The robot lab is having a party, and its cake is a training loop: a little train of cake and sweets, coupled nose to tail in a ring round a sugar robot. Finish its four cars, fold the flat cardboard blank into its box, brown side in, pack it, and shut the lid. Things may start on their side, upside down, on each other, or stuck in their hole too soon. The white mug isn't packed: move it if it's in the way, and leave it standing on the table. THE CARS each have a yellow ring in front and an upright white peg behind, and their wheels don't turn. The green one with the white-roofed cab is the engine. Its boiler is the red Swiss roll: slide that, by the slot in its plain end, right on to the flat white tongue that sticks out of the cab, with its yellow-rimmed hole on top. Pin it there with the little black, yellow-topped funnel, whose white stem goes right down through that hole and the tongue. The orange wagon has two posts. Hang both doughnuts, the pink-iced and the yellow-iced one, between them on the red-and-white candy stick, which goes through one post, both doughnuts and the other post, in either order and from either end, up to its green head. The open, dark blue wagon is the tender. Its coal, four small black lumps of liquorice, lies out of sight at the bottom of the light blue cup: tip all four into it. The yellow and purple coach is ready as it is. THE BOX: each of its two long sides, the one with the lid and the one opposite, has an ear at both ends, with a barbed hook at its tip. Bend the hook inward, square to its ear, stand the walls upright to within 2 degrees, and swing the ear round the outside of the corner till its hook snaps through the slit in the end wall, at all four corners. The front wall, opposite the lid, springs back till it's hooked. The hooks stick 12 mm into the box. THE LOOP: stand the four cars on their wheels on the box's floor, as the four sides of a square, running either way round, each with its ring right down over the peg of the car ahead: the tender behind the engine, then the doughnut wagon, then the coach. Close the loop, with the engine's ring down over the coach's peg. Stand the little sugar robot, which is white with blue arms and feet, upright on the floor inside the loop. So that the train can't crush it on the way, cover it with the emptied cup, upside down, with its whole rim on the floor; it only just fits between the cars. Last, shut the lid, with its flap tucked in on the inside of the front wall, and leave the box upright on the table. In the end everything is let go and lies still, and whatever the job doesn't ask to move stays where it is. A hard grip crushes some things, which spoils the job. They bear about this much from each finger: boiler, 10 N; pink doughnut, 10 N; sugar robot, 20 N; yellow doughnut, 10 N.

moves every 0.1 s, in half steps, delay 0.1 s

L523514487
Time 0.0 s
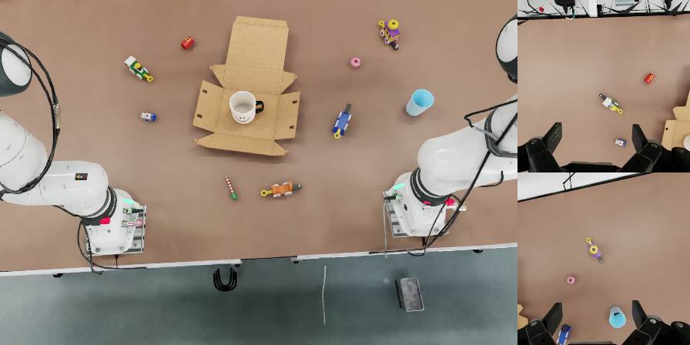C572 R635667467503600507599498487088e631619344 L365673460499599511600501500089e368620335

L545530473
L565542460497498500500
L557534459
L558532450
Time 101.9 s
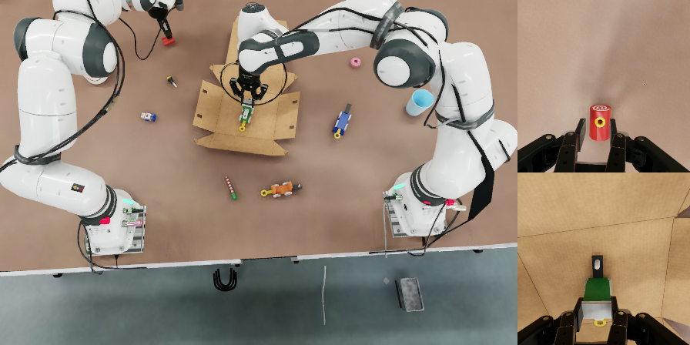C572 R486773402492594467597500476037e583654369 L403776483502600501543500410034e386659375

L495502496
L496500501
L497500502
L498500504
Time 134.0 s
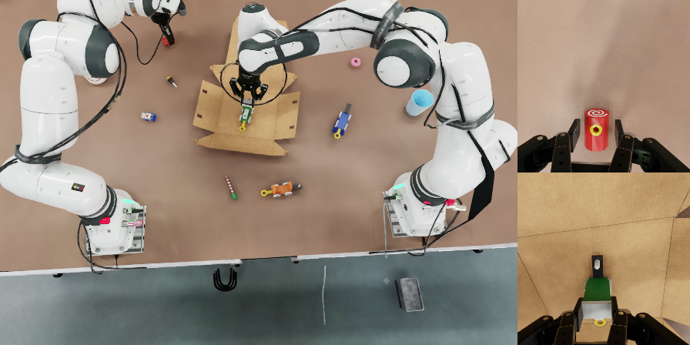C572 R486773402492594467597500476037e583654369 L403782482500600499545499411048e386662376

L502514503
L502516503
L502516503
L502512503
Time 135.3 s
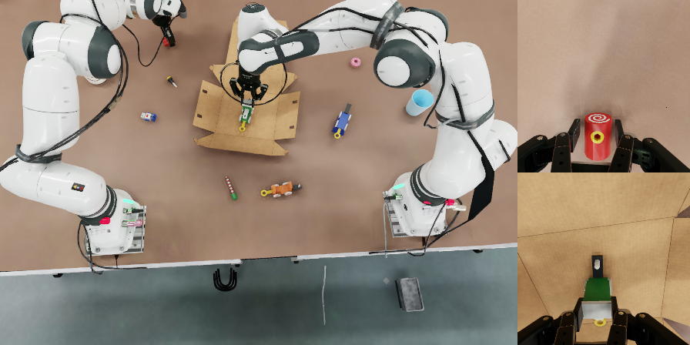C572 R486773402492594467597500476037e583654369 L403785483500600500545500411048e386664377

hold
L502500499500500500485
L502500499500500500485
L500500500500500500486
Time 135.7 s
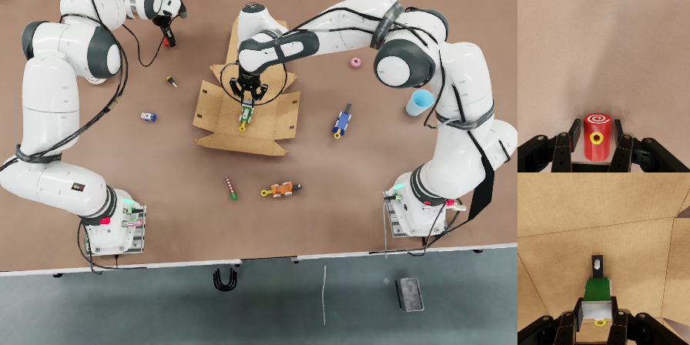C572 R486773402492594467597500476037e583654369 L403785483500600500545499411040e386664377

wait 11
L500492500
L500482500
L500474500
L500466497
L498470494
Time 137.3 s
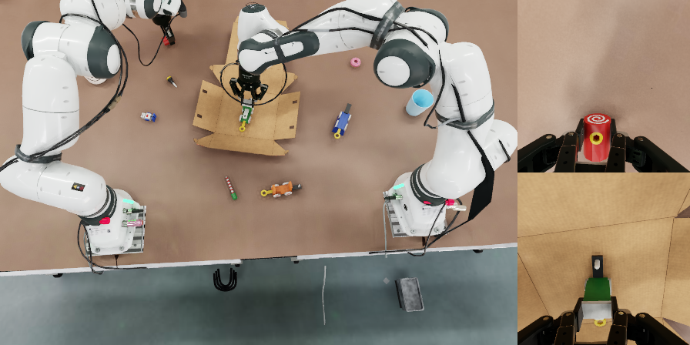C572 R486773402492594467597500476037e583654369 L403784484501600500545500411034e386664377

L497474490
L496478488
L497482487
L497484487
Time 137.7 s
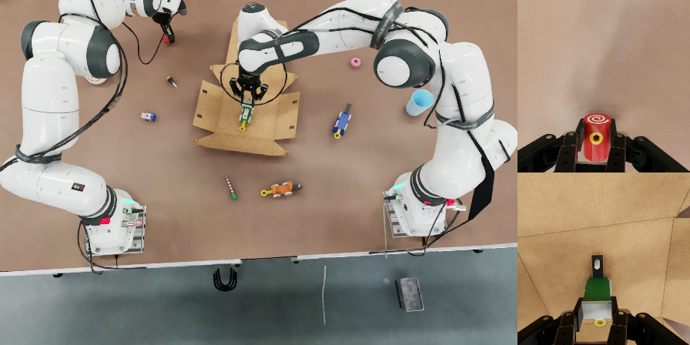C572 R486773402492594467597500476037e583654369 L403783484501600501545500411034e386664377

L497484487
L496486488
L497490490
L497494490
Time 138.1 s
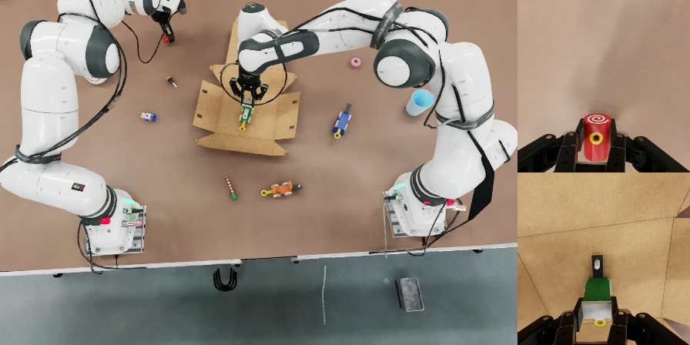C572 R486773402492594467597500476037e583654369 L403781484501600500545500411034e385663377

L497500492
L498502494
L498504497
hold
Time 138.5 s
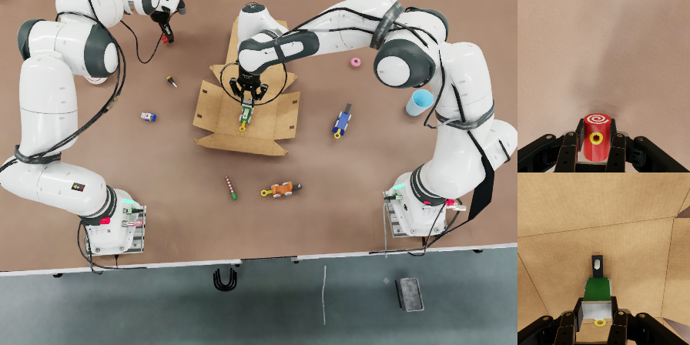C572 R486773402492594467597500476037e583654369 L403780483501600499545499411034e385662376

hold
L501500504
L499498506
L501500504
L501500504
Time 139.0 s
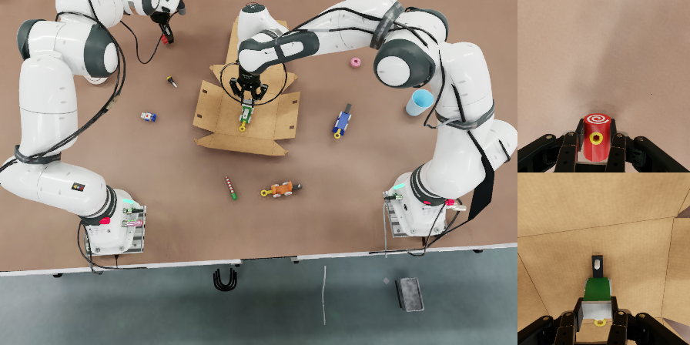C572 R486773402492594467597500476037e583654369 L403781482501600499545499411034e385662376

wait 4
L500484500
L500466500
L500428500
L500398497
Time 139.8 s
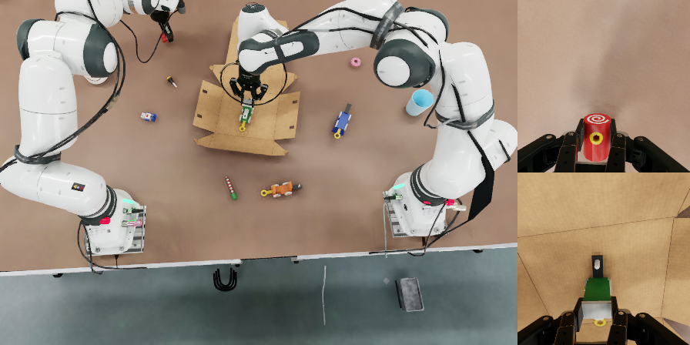C572 R486773402492594467597500476037e583654369 L403780483501600500545500411034e385661376

L499374493
L500362490
L499400488
L499444488
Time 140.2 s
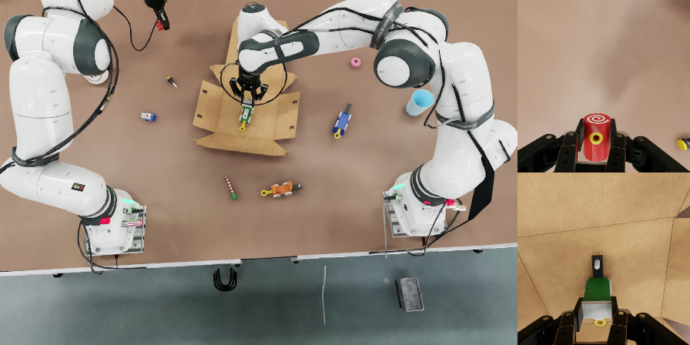C572 R486773402492594467597500476037e583654369 L403761484501600501545501411034e384654372

L498486491
L498510491
L499514493
L500510497
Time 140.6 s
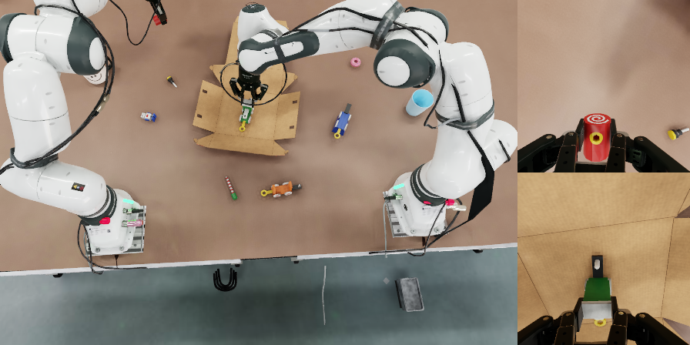C572 R486773402492594467597500476037e583654369 L403756483501600501545500411034e384650370

L501506502
L502504503
L502502503
L502500506
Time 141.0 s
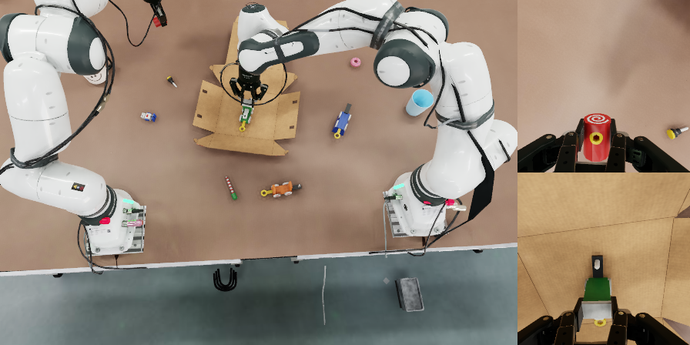C572 R486773402492594467597500476037e583654369 L403757482500600500545500411034e384651370

L502500506
L502498506
L502498506
L501500504
hold
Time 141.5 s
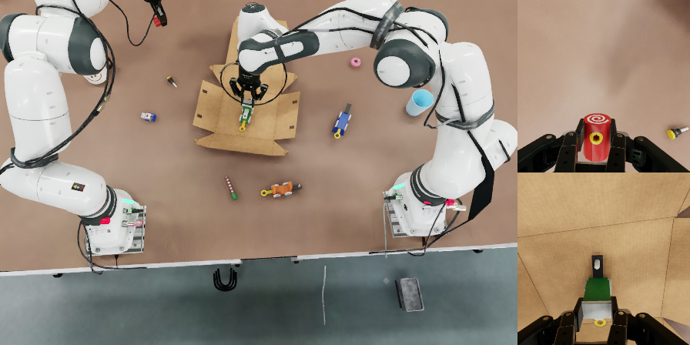C572 R486773402492594467597500476037e583654369 L403757483500600500545500411034e384651370

hold
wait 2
L508492491500506500500e499490493
L532474470500522497500e500468477
L564446435499544496500e499438453
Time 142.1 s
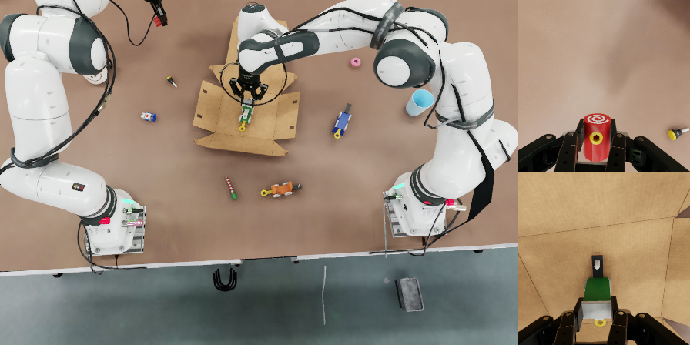C572 R486773402492594467597500476037e583654369 L403757483500600500544500410034e384651370

L595418394499570496500e496406422
L610394351499588498500e492378392
L608386320500596500500e487364369
L591394308502596503500e482368357
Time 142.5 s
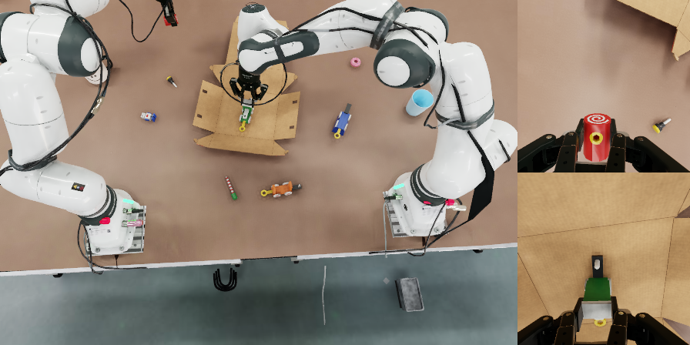C572 R486773402492594467597500476037e583654369 L419748474503600499513499401034e385644364

L563416320502586506500e480386364
L530446355503564508500e480414389
L502474405502540506500e484446424
L486494445502522503500
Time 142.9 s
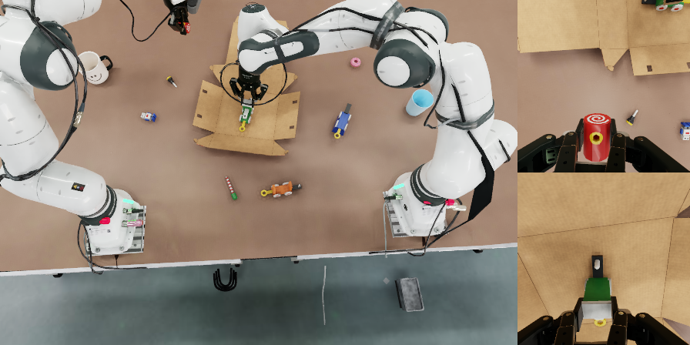C572 R486773402492594467597500476037e583654369 L432734452501600499474499403034e384630349

L482506473501512502500
L485508484503508500500
L489506489503506500500
L491502489504506499500
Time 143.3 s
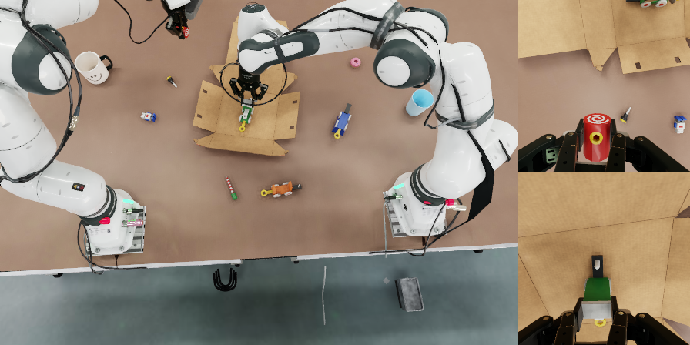C572 R486773402492594467597500476037e583654369 L431734448500600498469498405034e383628346

L493500488
L494496489
L495492491
L498492494
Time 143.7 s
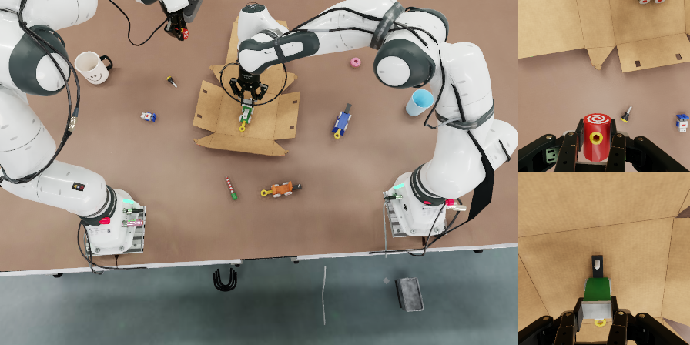C572 R486773402492594467597500476037e583654369 L430735447500600499467499406034e382627345

L500496497
hold
L502504503
L502504503
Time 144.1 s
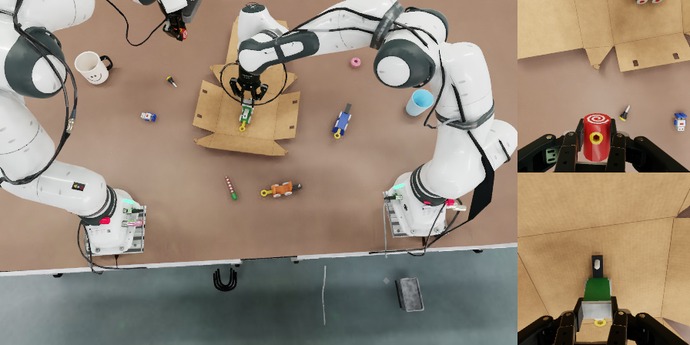C572 R486773402492594467597500476037e583654369 L430733446500600500467500406034e382626343

L502504503
L504504505
L504504505
L504504505
L502504506
L502504506
R500500500500500500514 L506516478500510500500
R500500500500500500509 L509526450500524500500
R500500500500500500509 L510532431500530500500
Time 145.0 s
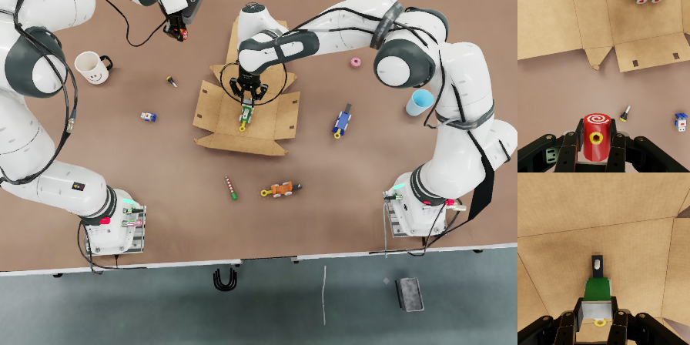C572 R486773402492594467597500476039e583654369 L430735446500600500465500406034e382626343

R500500500496500501505 L505532412501534502500
R500500500490500503500 L497526401501536502500
R500498500485500504500 L491518401501536502500
R499498498479500506500 L489516397501538502500
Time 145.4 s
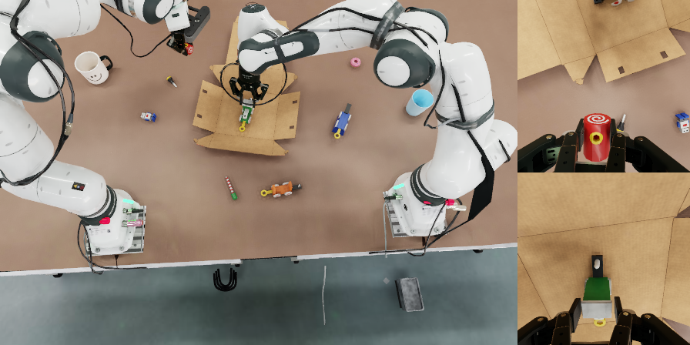C572 R486773402492594466597500476046e583654369 L434742436501600499449499414034e382624340

R493498498475500507500 L488518396503538500500
R488500494473500511500 L488518400503536500500
R485500494471500512500 L492520398503536500500
R484500492471500512500 L496522397502536499500
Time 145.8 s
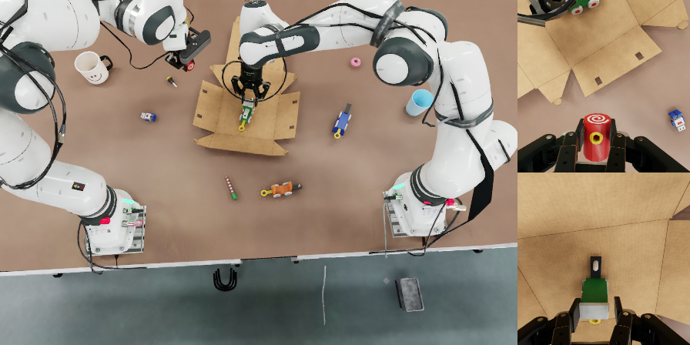C572 R487773402492591460597498476046e584656372 L434747423500600499433499426034e381621334

R484496492471500512500 L496520404502534499500
R481496492477500510500 L502520402502536499500
R481494492482500509500 L507522401502538499500
R481494492486500508500 L509518410500534497500
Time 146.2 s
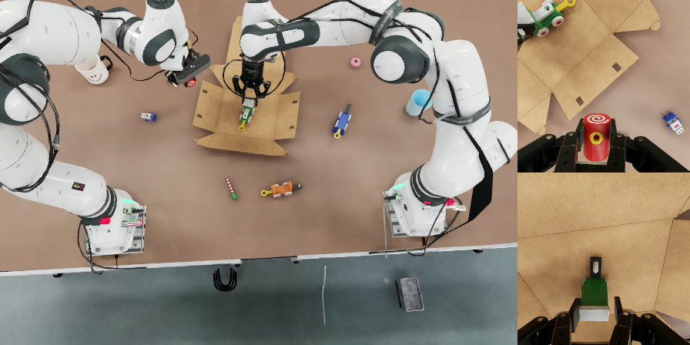C572 R488774402491588453597498476046e584660374 L435753411499600500419499441034e381619329

R483492491489500509500 L517520411500536497500
R484492489489500509500 L523520412500536497500
R489494493491500507500 L523516422500532497500
R493498498494502505500 L531520423500534497500
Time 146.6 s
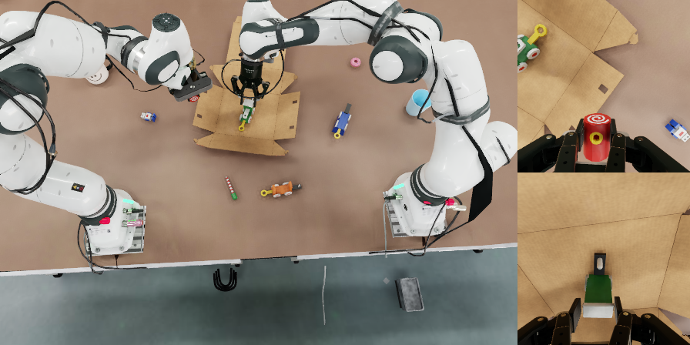C572 R486773401489586450597499477046e584661375 L438758399499600500409499458034e382618325

R497500500 L538522425500536497500
L537518436500532497500
L546522442500534500500
L556528449500536500500
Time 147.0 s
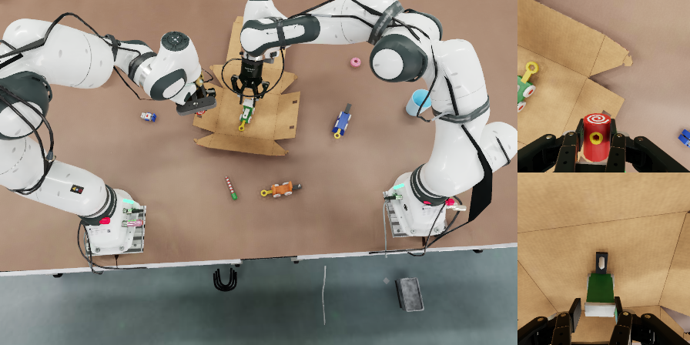C572 R485773401487585448597501476046e585662376 L444762389500600500403500476034e384618324

L557532456500534500500
L567538463499534498500
L576540471497534500500
L581538480497534500500
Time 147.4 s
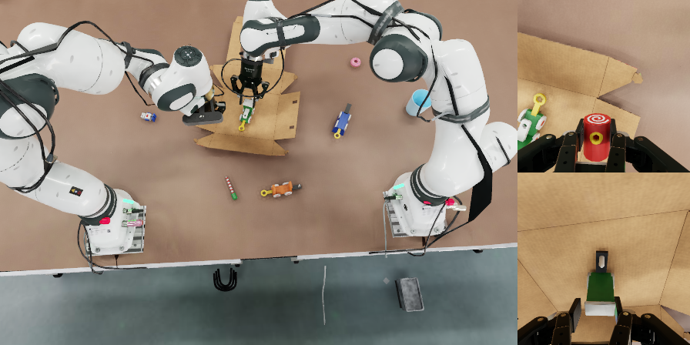C572 R485773401487584448597501476046e585662376 L453766382500600501400500494034e387620327

L590536489498532501500
L591536493498530501500
L579530497498524501500
L570528502498520501500
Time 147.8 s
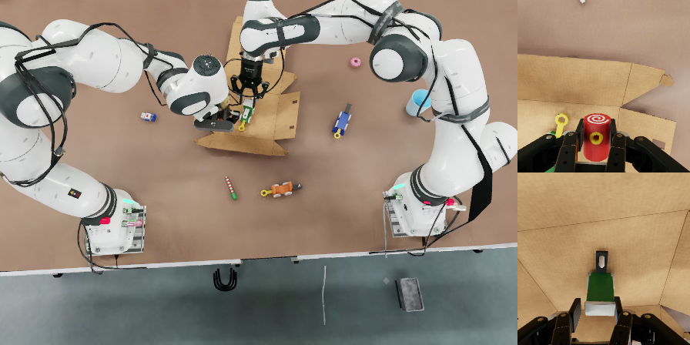C572 R485773401487584448597501476046e585662376 L465771379500600501401500511034e392624333

L555522506498516501500
L545518508500512503500
L536514507498510504500
L529510508498508504500
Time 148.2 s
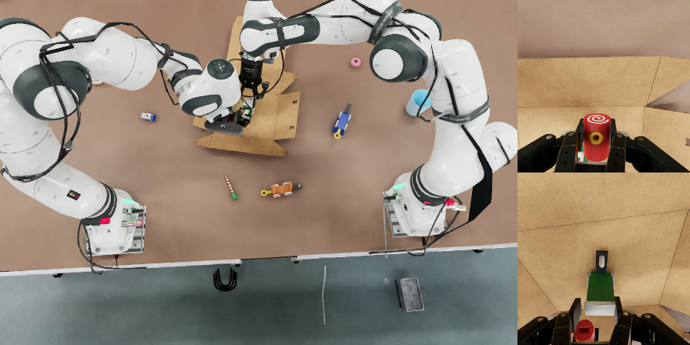C572 R485773401487584448597501476046e585662376 L474774379502600500402501519034e396627339

L523508510499508506500
L519506511501506504500
L517506509501506504500
L516508508499504506500
